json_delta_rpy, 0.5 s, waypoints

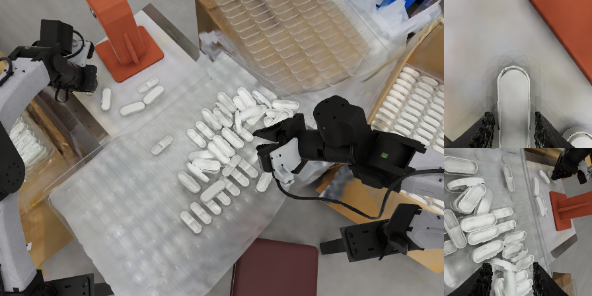R 230 -121 184, 41 73 -55, 70 13 70, 33. L 533 278 23, 34 -8 -94, -25 -97 -1, 32. Camera -1 0 830, 33 -6 -94, -17 -99 0

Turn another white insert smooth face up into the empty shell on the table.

{"right": {"position": {"x": -0.4, "y": -0.6, "z": -0.7}, "rotation": {"roll": -0.1, "pitch": 0.1, "yaw": -0.1}, "grip": 0.36}, "left": {"position": {"x": -16.6, "y": 0.1, "z": 59.4}, "rotation": {"roll": -1.0, "pitch": -4.2, "yaw": -0.4}, "grip": 0.79}}
